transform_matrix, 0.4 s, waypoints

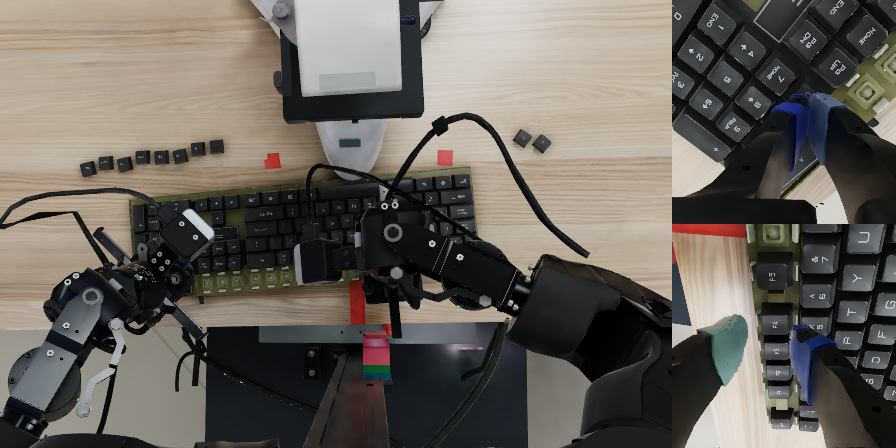R 152 -36 54, -12 0 -99, 99 7 -12, 23. L 154 211 40, 19 -19 -96, -71 -70 -1, 0. Camera 147 -7 853, 7 4 -100, -1 -100 -4
right matrix: -0.069 0.991 -0.115 0.152 0.998 0.069 -0.003 -0.036 0.005 -0.115 -0.993 0.054; gripper: 0.023
left matrix: 0.674 -0.712 0.194 0.154 -0.687 -0.702 -0.188 0.211 0.270 -0.007 -0.963 0.040; gripper: 0.000

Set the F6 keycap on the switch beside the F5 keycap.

right matrix: 0.367 0.927 0.080 0.193 0.927 -0.371 0.052 -0.131 0.077 0.055 -0.995 0.060; gripper: 0.026
